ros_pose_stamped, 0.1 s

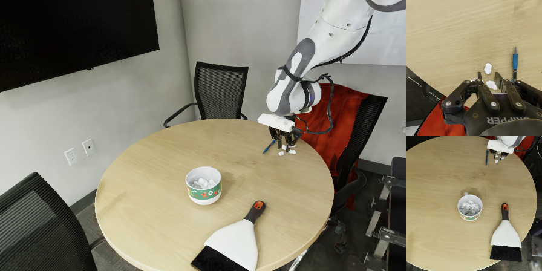R 548 -273 31, -2 -4 -100, 97 -23 -1, 36. Camera 311 581 587, 53 -69 -48, -82 -57 -10
pose: {position: {x: 0.5477, y: -0.2734, z: 0.0313}, orientation: {x: 0.783, y: 0.622, z: -0.019, w: 0.010}}
gripper: {position: 0.0357}

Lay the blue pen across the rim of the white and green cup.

pose: {position: {x: 0.5624, y: -0.2829, z: 0.0761}, orientation: {x: 0.772, y: 0.635, z: -0.014, w: 0.009}}
gripper: {position: 0.0539}
